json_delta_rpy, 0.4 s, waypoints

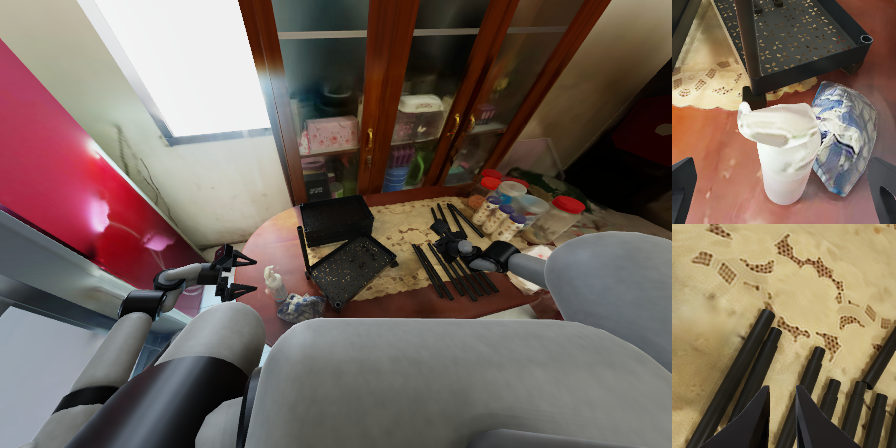R 508 -315 128, 70 14 -70, 53 -76 37, 13. L 351 317 173, 26 -83 -50, -95 -30 0, 89. Base. Camera 65 60 691, 70 1 -72, 1 -100 0

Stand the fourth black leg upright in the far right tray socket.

{"right": {"position": {"x": 23.7, "y": -53.4, "z": -67.5}, "rotation": {"roll": 17.5, "pitch": 6.7, "yaw": -18.8}}, "left": {"position": {"x": 0.0, "y": 0.0, "z": -0.2}, "rotation": {"roll": 0.1, "pitch": 0.0, "yaw": -0.1}}}
